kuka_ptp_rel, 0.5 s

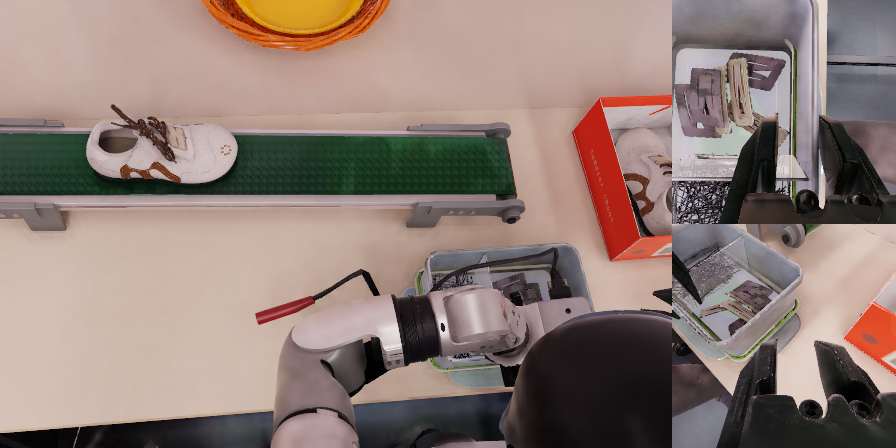R joints 10 -50 -25 11 21 5 74, 228 -284 105, 57 58 -58, 71 -71 -2, 26. L joints -60 6 -64 0 -43 68 -6, 188 -140 55, 3 -56 -83, -100 -8 1, 23. Camera -3 195 852, 40 -13 -91, -4 -99 12

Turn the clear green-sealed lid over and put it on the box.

R: GRIP(25.8)
L: PTP_REL {A1 -0.37, A2 -0.15, A3 0.26, A4 0.47, A5 -0.24, A6 0.09, A7 -0.58}
L: GRIP(0.0)
